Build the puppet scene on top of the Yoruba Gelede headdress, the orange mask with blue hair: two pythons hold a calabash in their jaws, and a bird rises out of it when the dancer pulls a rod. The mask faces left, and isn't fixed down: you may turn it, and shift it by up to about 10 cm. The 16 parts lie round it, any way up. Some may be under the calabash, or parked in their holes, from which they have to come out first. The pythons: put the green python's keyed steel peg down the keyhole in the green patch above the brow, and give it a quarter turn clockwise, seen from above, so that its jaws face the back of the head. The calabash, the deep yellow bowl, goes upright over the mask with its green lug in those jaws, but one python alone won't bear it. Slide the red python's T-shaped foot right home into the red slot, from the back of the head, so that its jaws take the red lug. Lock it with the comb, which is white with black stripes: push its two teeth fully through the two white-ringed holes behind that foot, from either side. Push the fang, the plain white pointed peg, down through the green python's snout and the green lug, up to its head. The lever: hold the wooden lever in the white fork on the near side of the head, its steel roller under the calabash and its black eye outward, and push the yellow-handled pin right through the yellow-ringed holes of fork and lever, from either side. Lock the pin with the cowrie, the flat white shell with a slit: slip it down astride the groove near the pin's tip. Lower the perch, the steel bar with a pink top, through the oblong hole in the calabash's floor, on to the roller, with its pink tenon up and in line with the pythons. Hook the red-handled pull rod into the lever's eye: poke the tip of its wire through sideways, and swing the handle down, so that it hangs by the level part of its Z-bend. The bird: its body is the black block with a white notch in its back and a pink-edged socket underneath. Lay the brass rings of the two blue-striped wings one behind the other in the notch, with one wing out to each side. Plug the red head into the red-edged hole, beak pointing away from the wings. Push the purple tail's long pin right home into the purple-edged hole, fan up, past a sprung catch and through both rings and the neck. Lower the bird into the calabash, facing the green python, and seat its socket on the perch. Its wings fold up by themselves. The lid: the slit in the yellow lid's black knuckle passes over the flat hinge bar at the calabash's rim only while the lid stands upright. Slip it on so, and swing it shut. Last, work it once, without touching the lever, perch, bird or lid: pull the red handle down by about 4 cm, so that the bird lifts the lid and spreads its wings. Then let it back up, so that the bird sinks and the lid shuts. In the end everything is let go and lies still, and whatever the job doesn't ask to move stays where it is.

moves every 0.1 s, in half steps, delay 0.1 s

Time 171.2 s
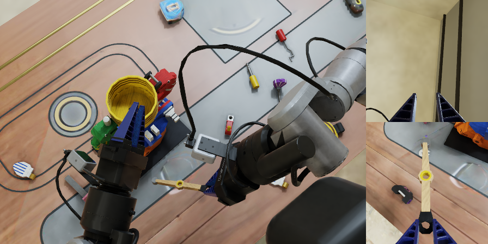C569 R512749311444583492529528591017e591712358 L482718344523479595465407488025e452744212

R502460542488522507490
R504454547486526507490
R503458544489522506490
R498458541486522509490
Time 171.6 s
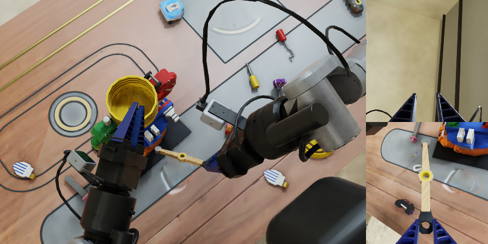C569 R512740320440580496543537582017e599710359 L482718344523479595465407488025e452744212

R494454547481526511490
R496468536486520509490
R493468532487518511490
R486460539482524515490
